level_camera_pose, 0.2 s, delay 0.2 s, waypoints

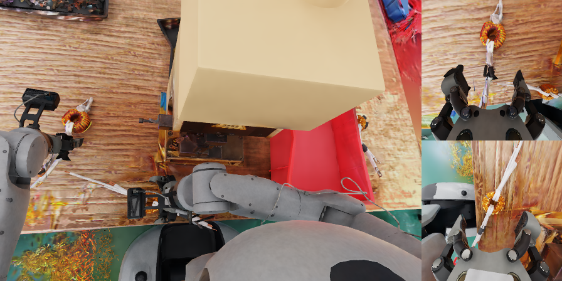R 20 792 44, -44 89 -6, -7 4 100, 111. L -240 759 199, 2 93 37, 100 0 -7, 99. Camera 880, 21 94 27, 98 -22 0
R505698261456589494493504600111 L440690300502593537600500493099

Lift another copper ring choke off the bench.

R503698261456589494493503600110 L440690300502593538600500494099
